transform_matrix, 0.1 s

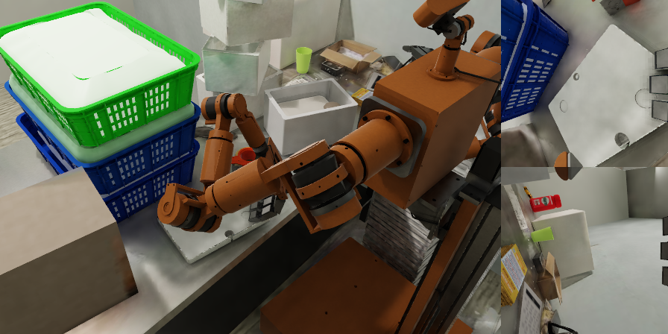R 325 -433 220, 94 0 -35, -11 94 -32, 114, tips -129 -30 147, -227 -163 111, -204 -195 108, -176 -221 96. L 326 361 140, 63 71 -32, 38 -64 -66, 114, tips -131 40 142, -205 169 113, -177 196 111, -154 226 98. Camera -368 915 1049, 56 -49 -67, -66 -75 0
right matrix: -0.329 -0.113 0.938 0.325 -0.336 0.942 -0.004 -0.433 -0.883 -0.316 -0.347 0.220; gripper: 0.114; thumb: -0.129 -0.030 0.147; index: -0.227 -0.163 0.111; middle: -0.204 -0.195 0.108; ring: -0.176 -0.221 0.096
left matrix: 0.676 0.380 0.631 0.326 -0.297 -0.644 0.705 0.361 0.674 -0.664 -0.323 0.140; gripper: 0.114; thumb: -0.131 0.040 0.142; index: -0.205 0.169 0.113; middle: -0.177 0.196 0.111; ring: -0.154 0.226 0.098

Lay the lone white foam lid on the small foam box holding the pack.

right matrix: -0.328 -0.113 0.938 0.325 -0.337 0.942 -0.004 -0.433 -0.883 -0.317 -0.347 0.220; ring: -0.175 -0.220 0.096
left matrix: 0.697 0.459 0.551 0.312 -0.219 -0.595 0.773 0.319 0.683 -0.660 -0.315 0.140; thumb: -0.132 0.039 0.142; ring: -0.153 0.225 0.099
